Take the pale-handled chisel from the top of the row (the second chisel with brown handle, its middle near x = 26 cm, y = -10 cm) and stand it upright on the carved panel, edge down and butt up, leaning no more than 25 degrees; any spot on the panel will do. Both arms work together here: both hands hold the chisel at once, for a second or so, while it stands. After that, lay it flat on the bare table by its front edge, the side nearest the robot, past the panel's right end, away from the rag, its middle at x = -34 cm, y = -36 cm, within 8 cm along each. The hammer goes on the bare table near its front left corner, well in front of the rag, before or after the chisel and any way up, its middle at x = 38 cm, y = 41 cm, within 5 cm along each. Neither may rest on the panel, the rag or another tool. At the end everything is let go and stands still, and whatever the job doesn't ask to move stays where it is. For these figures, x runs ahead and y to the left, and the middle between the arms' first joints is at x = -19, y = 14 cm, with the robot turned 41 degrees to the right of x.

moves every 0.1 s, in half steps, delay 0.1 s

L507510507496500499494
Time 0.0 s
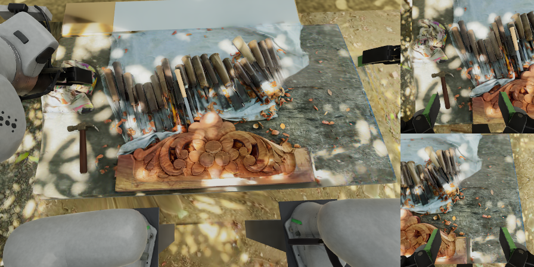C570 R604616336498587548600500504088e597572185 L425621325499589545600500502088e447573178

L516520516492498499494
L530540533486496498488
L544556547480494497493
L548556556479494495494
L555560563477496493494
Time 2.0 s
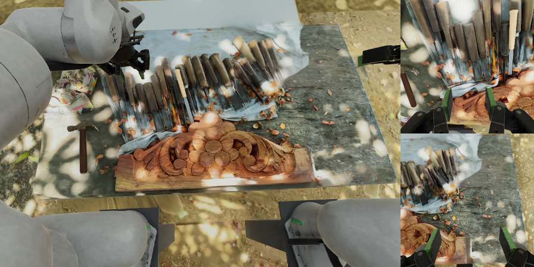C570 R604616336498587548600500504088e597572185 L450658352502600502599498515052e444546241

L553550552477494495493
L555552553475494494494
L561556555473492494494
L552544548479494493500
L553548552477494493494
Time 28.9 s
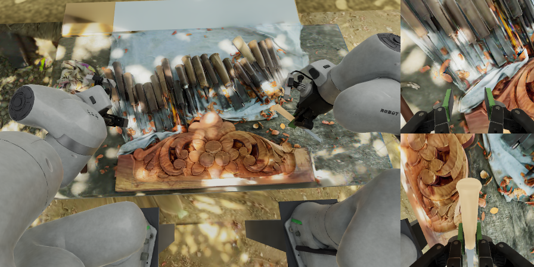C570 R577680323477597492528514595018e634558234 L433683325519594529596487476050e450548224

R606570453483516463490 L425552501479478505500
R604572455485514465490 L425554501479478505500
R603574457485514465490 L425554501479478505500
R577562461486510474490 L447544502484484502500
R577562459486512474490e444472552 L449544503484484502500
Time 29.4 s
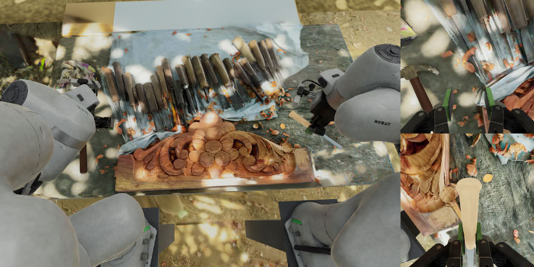C570 R594688320493599491539511591018e627554234 L418689324512597521599490490050e449546237

R583564458486512474490e441472560 L445544502484482502500
R596570455486514472490 L437546499481480503500
R581560457485512478490 L451540501486484502500
R586562454485512476490 L449544501486484502500
R592564455486512474490 L447546500486482502500
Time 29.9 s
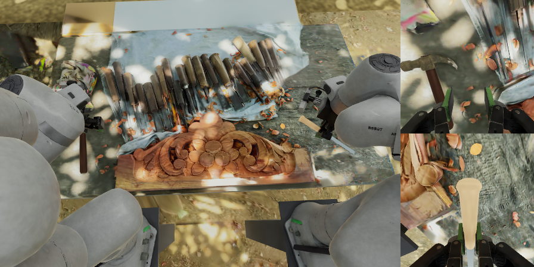C570 R606695319504599491546506588018e620551240 L408694323507599513600493501050e443546247

R602566454486514472490 L441548499486480502500
R588560454485512476490 L453542503488484500500
R588556454483512477490 L459540504490486499500
R583550458485510478490 L465538503490488499500
R583546460485510478490 L469534502490490499500
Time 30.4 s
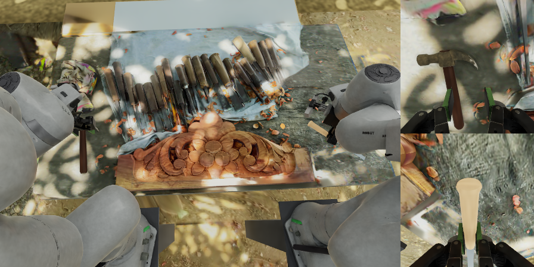C570 R617702317514598489552502585018e612548250 L399699323503600507599496511050e436548254

R579542461485510480490 L472532500492490499500
R570538462487508482490 L476530500492492499500
R562532465486508484490 L480526499494492499500
R556528464486506484490 L482524499494494499500
R554526463488506486490 L484524498494494499500
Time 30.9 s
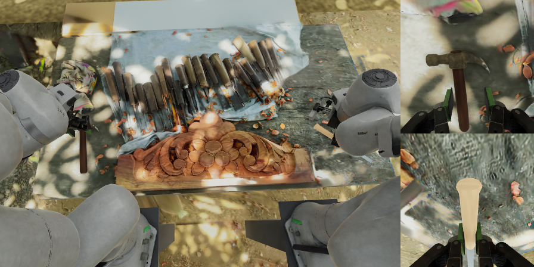C570 R624707316520597488555499583018e606548259 L395701323502600504599498516050e431549257

R552524463488506486490 L484524498494494499500
R552524463488506488490 L486524496494494497500
R552524463488506488490 L486524496494494497500
R548522465488506488490 L488522496494496497500
R544520464487506490490 L490520497
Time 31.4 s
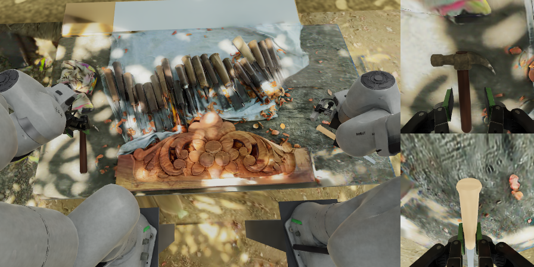C570 R627708316523597487556498583018e603548263 L392702323501600503598498518050e430549258

R538518465487506490490 L494518497
R536518465487506492490 L497518495
R534516465489506492490 L497518495
R531516466489506492490 L497516495
R527514470489504492490 L498512498
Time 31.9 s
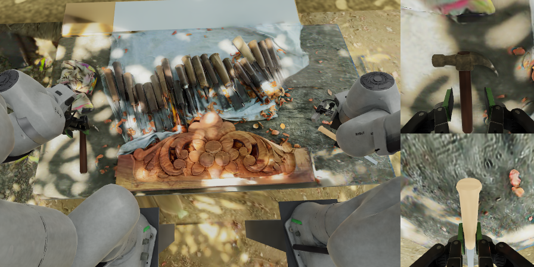C570 R629709315524596486557498582018e601549265 L392704323501600502598498519050e428550259

R520512477491502495490 L500506500
R510508485494502497490
R503502494
L500494498
R493498505 L500494498
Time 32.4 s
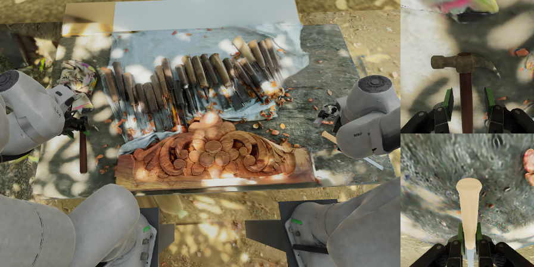C570 R633711311528594481558499582018e599550269 L391705323503600500598497519050e426551261

R492498503 L500496498
R492498503 L500496498
R494498501 L500496498
R494498501 L500496498
R496498499 L500496498
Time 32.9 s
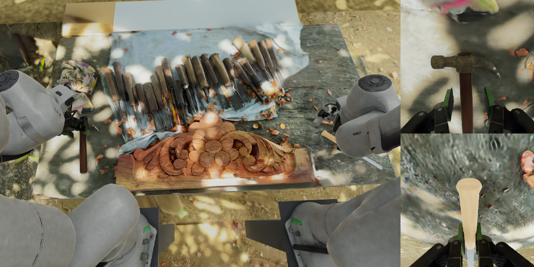C570 R633711311527594481559499581018e599550269 L391705323503600500598497519050e426551261

R496498499 L500496498
R496498499 L500496498
R496498499 L500496498
R496498499 L500496498
R496498499 L500496498
L500496498
L503496496
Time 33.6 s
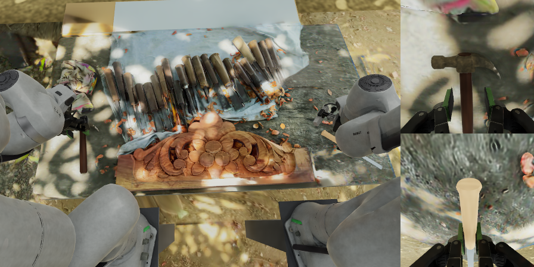C570 R633711312527595482558499581018e599550269 L391705323502600501598497519050e426551261

L503498496
R501500496 L503498496
R501502494 L503500496
R501502494
R501502494
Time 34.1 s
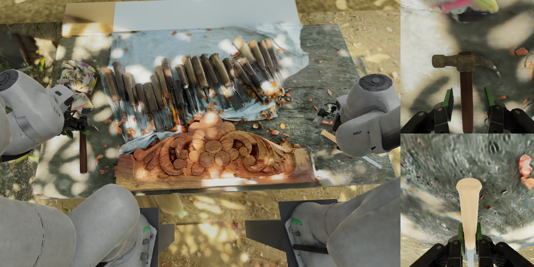C570 R632710312526595482558499581018e599550268 L391705322502600500598498519050e427550260

hold
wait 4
R500504500
R500510500
R502516500
R502522502
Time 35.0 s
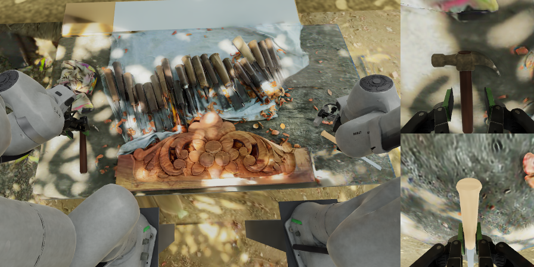C570 R632711311525595482559500581018e599550269 L391705322502600500598498519050e427550260

R506526503
R508530501499498494490
R510532499497498492490
R512532500497496492490
R512532500497496493490
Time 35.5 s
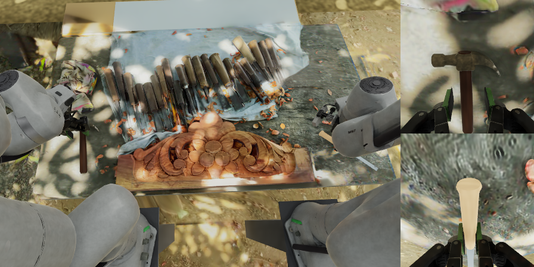C570 R631713311523596482559500580018e597550272 L391705322502600500598498519050e427550260

R512532502499496494490
R514532502499498494490
R500500500500500500490
hold
hold
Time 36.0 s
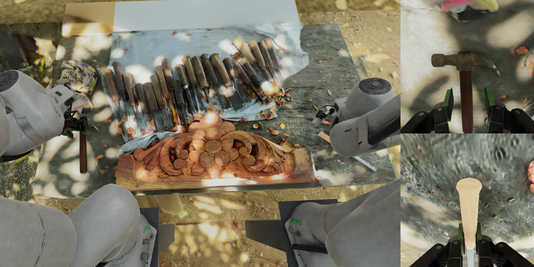C570 R631714311523596482560501580018e595551274 L391705322502600500598498519050e427550260

hold
R500500500500500500521 L500506502502500500493
R500500500500500500521 L498512502502500502493
R500500500500500500521 L495526503502502502492
R500500500500500500511 L494542501501502504500
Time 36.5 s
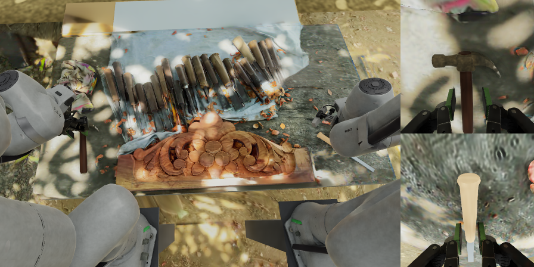C570 R631714311523596482560501580033e596551274 L391705322502600501598498519043e426550260

R498478502 L496552501
R498456502 L498560502
R495434503500498500507 L499554504
R491420509502500500507 L501546504
R486420512504502501507 L499536506
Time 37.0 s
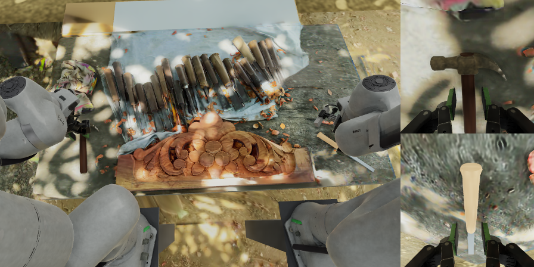C570 R632711310524595480559502581038e599550269 L391709322499600502598500518042e424552263

R490428515506502499500 L497528510
R498442514507502497500 L497524510
R506454511505502493500 L497522510
R509464507503500490500 L497522510
R511470506504500488500 L497522510
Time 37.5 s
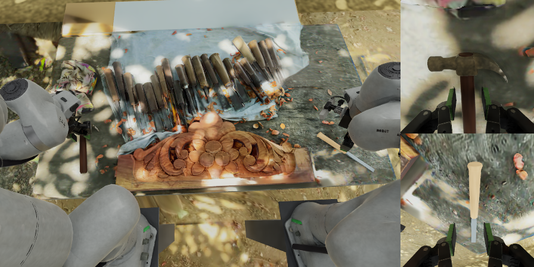C570 R629700311518596481560505580045e615549245 L391711321500600502598500518042e422552264

R513474506502500488500 L497522510
R513474506502500488500 L499518508
R513474506502500488500 L499512506
R515474508504500488500 L500504502
R517478509504502488500 L500496500500500500460
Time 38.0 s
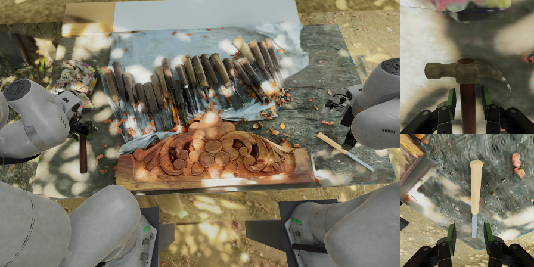C570 R628695311518596481559505581045e618550239 L391714323500600501598499518042e419554267

R517484509504502488500 L500492498500500502460
R517488507502500488500 L500492498500500502460
R517490507502500486500 L501492496500500502474
R517492507502500486500 L501492496500500500476
R517492507502500486500 L501492496500500500476
